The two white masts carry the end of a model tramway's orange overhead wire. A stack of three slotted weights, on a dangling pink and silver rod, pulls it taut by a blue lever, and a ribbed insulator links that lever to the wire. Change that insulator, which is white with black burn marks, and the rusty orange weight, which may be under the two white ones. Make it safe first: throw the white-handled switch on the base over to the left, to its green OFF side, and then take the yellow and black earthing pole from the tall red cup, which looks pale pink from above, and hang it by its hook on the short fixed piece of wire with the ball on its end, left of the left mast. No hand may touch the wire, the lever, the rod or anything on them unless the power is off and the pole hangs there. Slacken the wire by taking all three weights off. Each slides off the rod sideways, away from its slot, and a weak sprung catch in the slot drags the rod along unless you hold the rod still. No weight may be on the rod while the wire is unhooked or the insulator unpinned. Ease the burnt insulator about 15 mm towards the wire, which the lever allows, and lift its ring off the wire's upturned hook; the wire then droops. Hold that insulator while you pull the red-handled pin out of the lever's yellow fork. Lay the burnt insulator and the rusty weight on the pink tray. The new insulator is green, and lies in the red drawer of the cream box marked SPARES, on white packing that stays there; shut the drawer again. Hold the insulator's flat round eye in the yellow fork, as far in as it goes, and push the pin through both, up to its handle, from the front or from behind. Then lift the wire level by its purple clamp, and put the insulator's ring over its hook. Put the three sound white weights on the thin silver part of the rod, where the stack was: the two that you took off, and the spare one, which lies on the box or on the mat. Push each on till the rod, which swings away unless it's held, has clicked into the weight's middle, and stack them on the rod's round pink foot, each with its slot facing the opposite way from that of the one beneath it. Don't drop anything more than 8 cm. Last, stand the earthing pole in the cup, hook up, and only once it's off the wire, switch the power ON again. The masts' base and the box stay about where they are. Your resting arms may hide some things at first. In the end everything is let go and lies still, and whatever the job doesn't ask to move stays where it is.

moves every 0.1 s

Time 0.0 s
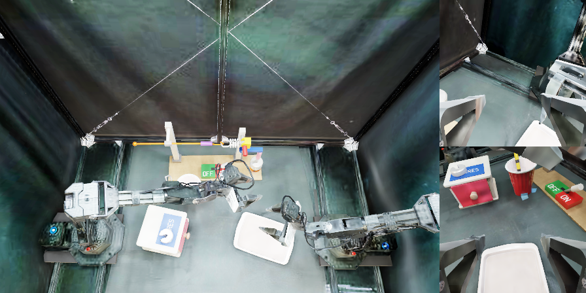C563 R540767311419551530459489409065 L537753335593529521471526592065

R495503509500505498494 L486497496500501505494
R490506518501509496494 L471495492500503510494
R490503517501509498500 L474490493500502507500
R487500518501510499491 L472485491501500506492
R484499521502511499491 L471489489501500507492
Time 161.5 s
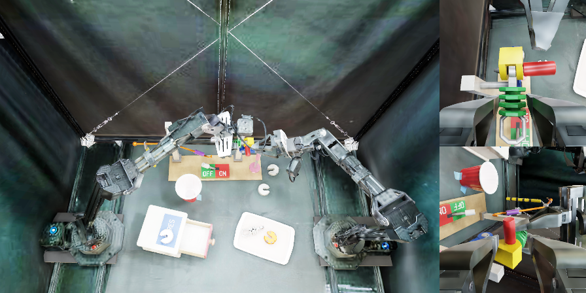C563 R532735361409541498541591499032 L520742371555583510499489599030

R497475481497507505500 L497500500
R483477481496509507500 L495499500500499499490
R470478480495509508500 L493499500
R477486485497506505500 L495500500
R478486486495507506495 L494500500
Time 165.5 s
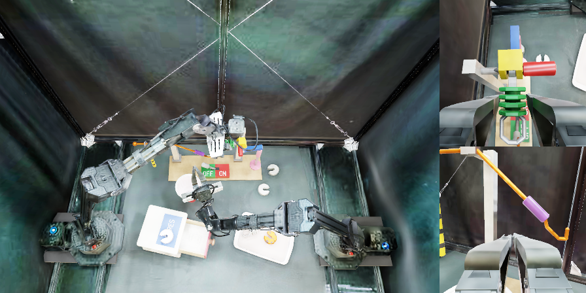C563 R479766362470488595405504470000 L514742371555583510498489599030

R500495524505505505500
R497489522504502504500
R496485520504501503500
R497484514504501502500
R497484511503500502500
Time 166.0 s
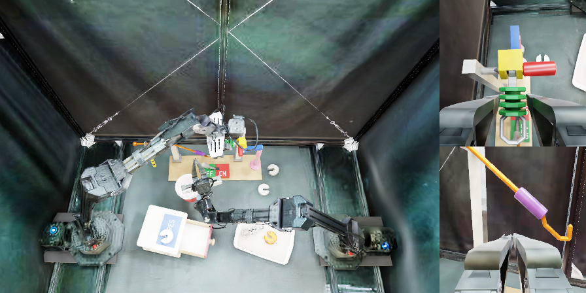C563 R479767369474486596404502474000 L514742371555583510498489599030

R496483510503500502500
R496483510503500502500
R497483512504500502500
R497483512504500501500
R497482512504500501500
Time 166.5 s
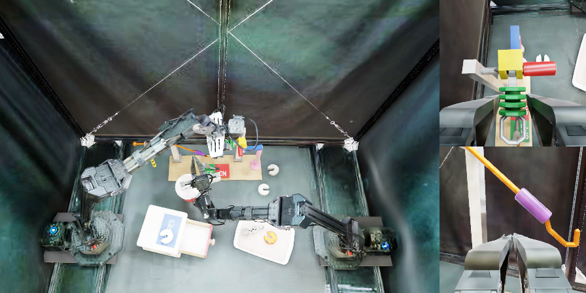C563 R478767372473486595404501473000 L514742371555583510498489599030

R497483509503501501500
R498484506503501501500
R499485503503500501500
R499484503503500501500
R499484503503500501500
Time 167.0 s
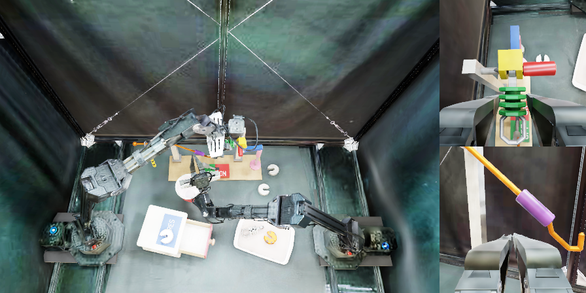C563 R478767373473486595404502473000 L514742371555583510498489599030

R500484503503500501500
R500484503503501501500
R500484503504501501500
R500483503504500502500
R500483503504500502500
R500484503503500502500
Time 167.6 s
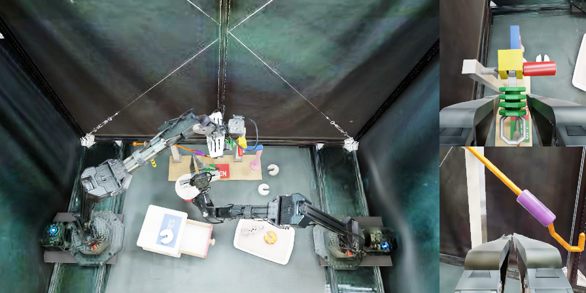C563 R477767373473486595404502473000 L514742371555583510498489599030

R500484503503500501500
R500484503503501501500
R501484503503501501500
R500484503503501502500
R500483503503500502500
R500484503503500502500
R500484503503500501500
R500483503504500501500
R500483503504500501500
R501484503503501501500
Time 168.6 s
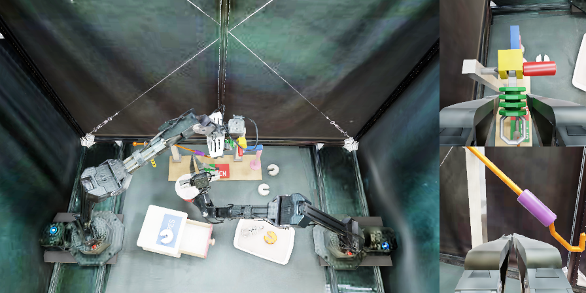C563 R477767373473486595404502473000 L514742371555583510498489599030

R501484503503501502500
R501484503503501502500
R500483503504500501500
R500484503503500501500
R500484503503500501500
R501484503503501502500
R501484503503501502500
R501484503503501501500
R501479504504500502500
R501475505505501502500
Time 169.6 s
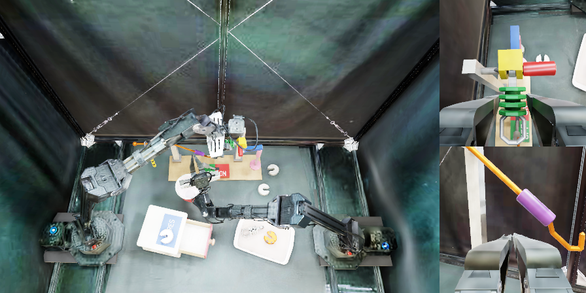C563 R477767373473486595404502473000 L514742371555583510498489599030

R501471505506501502500
R502467506506501503500
R501469505505501504500
R501471504504500504500
R501472503504500503500
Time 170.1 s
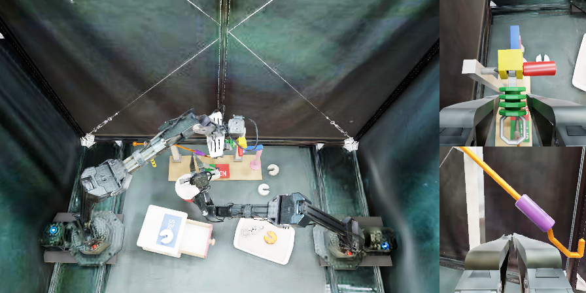C563 R478765374474485595404502474000 L514742371555583510498489599030

R501473503504501503500
R501477502503501503500
R501482502503500502500
R500482501503500502500
R500485500
R500488500502500501500
R500491499
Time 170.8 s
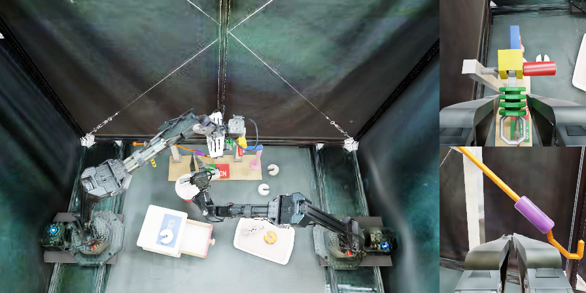C563 R478765374474485595403502474000 L514742371555583510498489599030

R499490499
R499490499
R499489499
R499487499
R499487499
R499488499
R499488499
R499488499
R499488499
R499488499
R499488499
R499488499
R499489499
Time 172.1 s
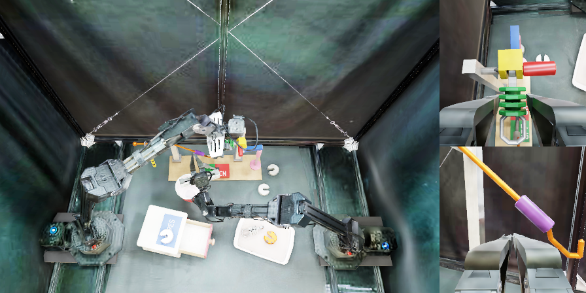C563 R478765374474484595403502474000 L514742371555583510498489599030

R499490499
R500491500
R500493500
R500493500
R500493500
R500493500
R500493500
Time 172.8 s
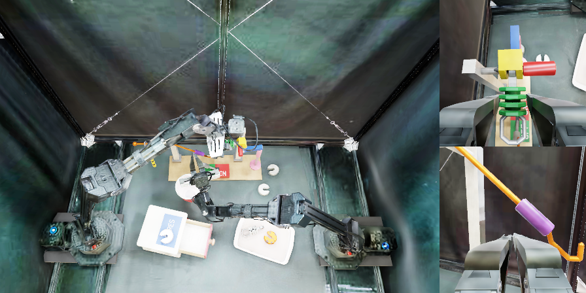C563 R478764374474483595403502474000 L514742371555583510498489599030

R500494500
R499496500
R499498500
hold
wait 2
R506495500
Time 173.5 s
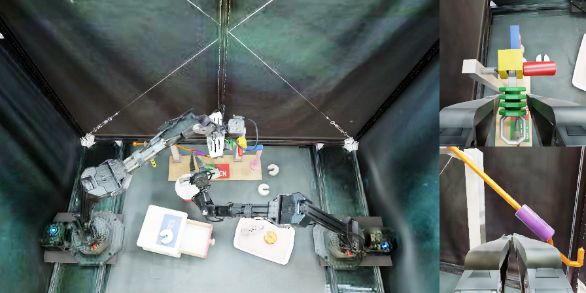C563 R478763374474483595403502474000 L514742371555583510498489599030

R511491499
R516488499
R518489500
R519486501
R519484502
